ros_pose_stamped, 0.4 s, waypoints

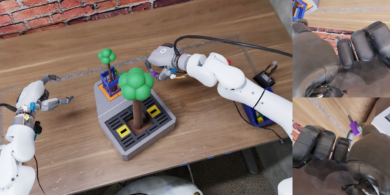R 603 -119 122, 9 5 -99, -98 -18 -10, 11, tips -51 -156 226, -52 -177 229, -26 -148 133, -5 -150 127, 11 -158 120. L 601 208 173, 20 -55 -81, 94 34 0, 73, tips -84 127 218, -83 213 217, -34 149 119, -15 153 120, 4 157 115. Camera 37 86 1112, 44 -13 -89, -29 -96 0
right_pose: {position: {x: 0.6034, y: -0.1193, z: 0.1217}, orientation: {x: -0.769, y: 0.637, z: -0.018, w: 0.049}}
right_gripper: {position: 0.0106}
right_thumb: {thumb_x: -0.0514, thumb_y: -0.1561, thumb_z: 0.2260}
right_index: {index_x: -0.0523, index_y: -0.1768, index_z: 0.2287}
right_middle: {middle_x: -0.0265, middle_y: -0.1479, middle_z: 0.1329}
right_ring: {ring_x: -0.0051, ring_y: -0.1499, ring_z: 0.1272}
right_little: {little_x: 0.0114, little_y: -0.1582, little_z: 0.1205}
left_pose: {position: {x: 0.6011, y: 0.2076, z: 0.1730}, orientation: {x: 0.546, y: 0.780, z: -0.176, w: 0.252}}
left_gripper: {position: 0.0731}
left_thumb: {thumb_x: -0.0838, thumb_y: 0.1269, thumb_z: 0.2180}
left_index: {index_x: -0.0833, index_y: 0.2132, index_z: 0.2174}
left_middle: {middle_x: -0.0336, middle_y: 0.1487, middle_z: 0.1195}
left_ring: {ring_x: -0.0145, ring_y: 0.1533, ring_z: 0.1197}
left_little: {little_x: 0.0039, little_y: 0.1572, little_z: 0.1145}

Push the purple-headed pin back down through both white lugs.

right_pose: {position: {x: 0.5923, y: -0.0447, z: 0.1920}, orientation: {x: -0.653, y: 0.701, z: 0.190, w: 0.215}}
right_gripper: {position: 0.0000}
right_thumb: {thumb_x: -0.0519, thumb_y: -0.1552, thumb_z: 0.2265}
right_index: {index_x: -0.0521, index_y: -0.1762, index_z: 0.2284}
left_pose: {position: {x: 0.5994, y: 0.2227, z: 0.1712}, orientation: {x: 0.546, y: 0.781, z: -0.175, w: 0.248}}
left_gripper: {position: 0.0752}
left_thumb: {thumb_x: -0.0837, thumb_y: 0.1271, thumb_z: 0.2180}
left_index: {index_x: -0.0832, index_y: 0.2129, index_z: 0.2174}
left_middle: {middle_x: -0.0336, middle_y: 0.1487, middle_z: 0.1194}
